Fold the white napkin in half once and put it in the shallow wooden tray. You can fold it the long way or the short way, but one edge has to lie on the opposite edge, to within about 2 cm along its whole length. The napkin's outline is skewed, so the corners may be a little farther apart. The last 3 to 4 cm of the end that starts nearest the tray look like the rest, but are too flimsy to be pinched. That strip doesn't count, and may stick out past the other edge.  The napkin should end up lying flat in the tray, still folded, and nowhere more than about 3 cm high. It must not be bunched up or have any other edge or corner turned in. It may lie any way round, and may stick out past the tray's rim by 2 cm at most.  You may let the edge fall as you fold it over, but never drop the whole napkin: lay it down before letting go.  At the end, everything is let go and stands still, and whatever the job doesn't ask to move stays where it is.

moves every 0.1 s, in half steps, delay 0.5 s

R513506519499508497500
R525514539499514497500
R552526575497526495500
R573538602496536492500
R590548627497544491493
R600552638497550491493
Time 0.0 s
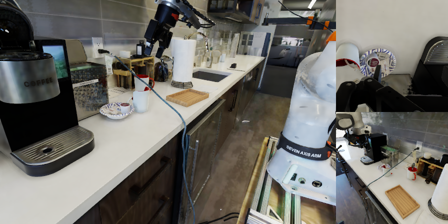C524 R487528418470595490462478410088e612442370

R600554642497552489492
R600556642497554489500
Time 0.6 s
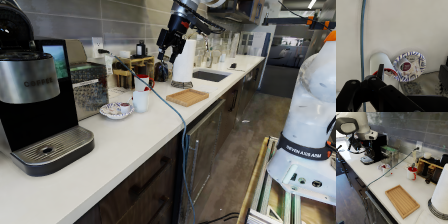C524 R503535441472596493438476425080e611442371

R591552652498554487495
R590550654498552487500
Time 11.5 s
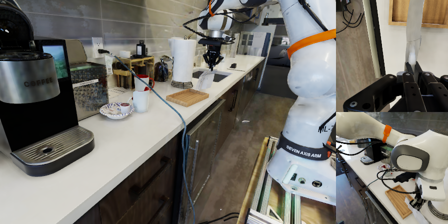C524 R571558539499600498422500562009e582465423

R508482500503506497491
R508482500503506497491
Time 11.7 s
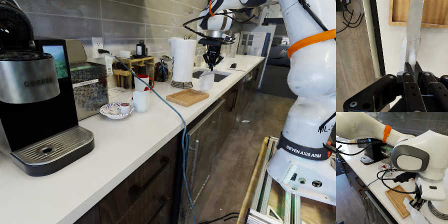C524 R571558539499600498422500562009e582465423

R506482500503506499491
R503488497
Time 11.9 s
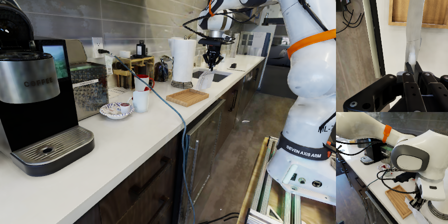C524 R571558539499600498422500562009e582465423

R501494496
hold
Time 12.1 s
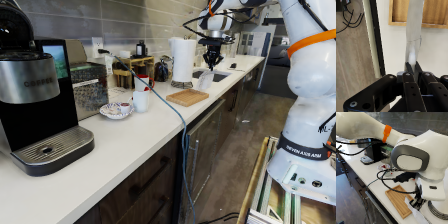C524 R571558539499600499422500562009e582465423

hold
hold
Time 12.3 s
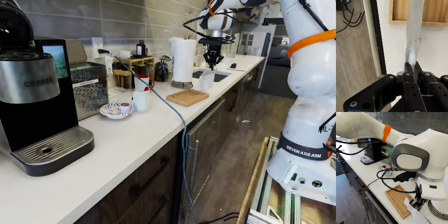C524 R572556540500600499423500563009e582465422

hold
hold
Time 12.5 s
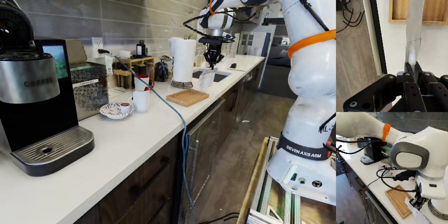C524 R572555539500600500423500564009e582464422

hold
hold
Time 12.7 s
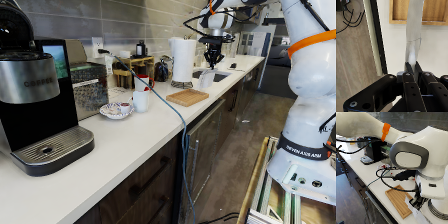C524 R572555539500600500423500564009e582464421

hold
hold
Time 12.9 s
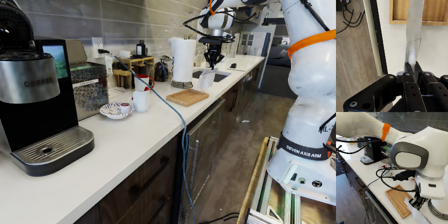C524 R572556539500600500423500564009e582464421

hold
hold
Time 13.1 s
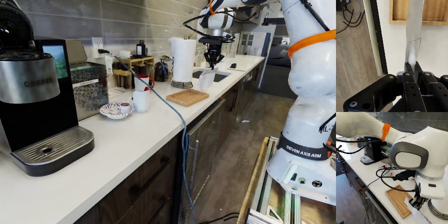C524 R572555539500600500424500564009e582464421

hold
R484502476
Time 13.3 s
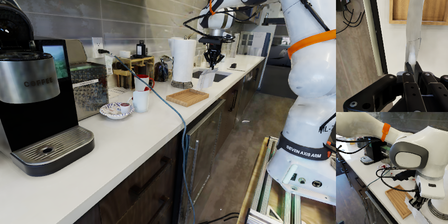C524 R572555539500600500424500564009e582464421

R467504452
R451504428
R460500439
R460500433500498500491
R463500430
R459502422
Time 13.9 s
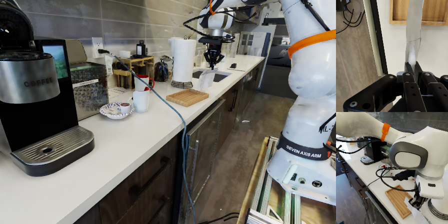C524 R571556538500600500424500564009e582463420

R468500440
R467498437
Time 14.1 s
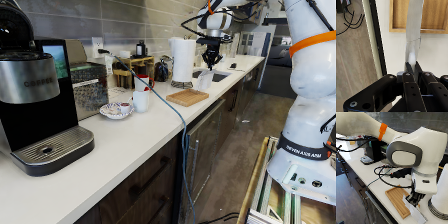C524 R566556533501600500423501564009e581461417

R466498435501500503491
R459500424
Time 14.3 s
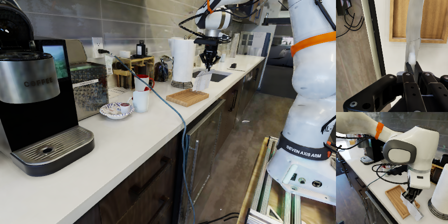C524 R563557528501600500423501564009e582458413

R468498442
R464512447
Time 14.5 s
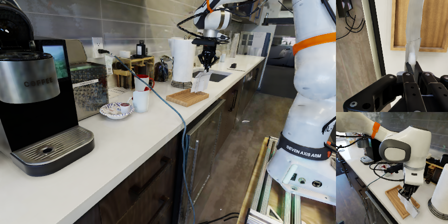C524 R559557523501600499423501563009e582456410

R463526451
R471526464
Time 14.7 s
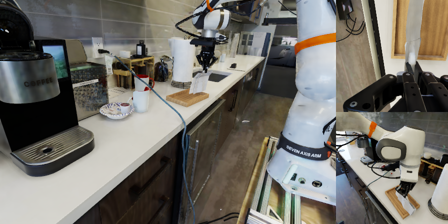C524 R557557519501600499423501563009e583454407

R464536493
R459542523
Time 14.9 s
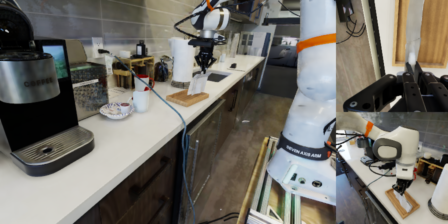C524 R553558513501600499422501563009e584452404

R447546549
R436552566
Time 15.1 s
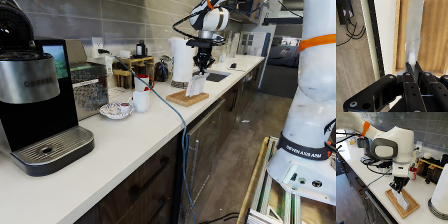C524 R551559509501600500422501563009e585451402

R445540562
R448544567
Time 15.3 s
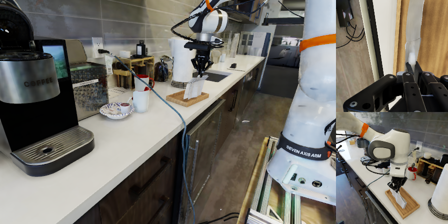C524 R548562506501600499422501563009e584451401

R453544565
R453542563
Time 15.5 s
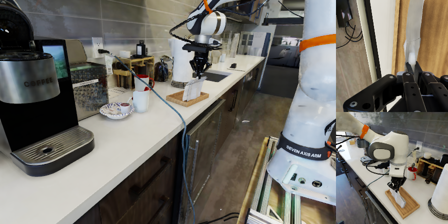C524 R546565507501600500422501562009e582452402

R462534553
R469534547
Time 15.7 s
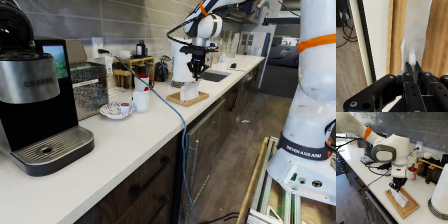C524 R542568509501600500422501562009e579454405

R472532542
R474530538498500506491
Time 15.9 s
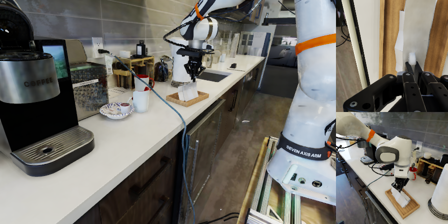C524 R539571512502600501422501562009e576457407

R476528537498500506491
R477528535498500506491
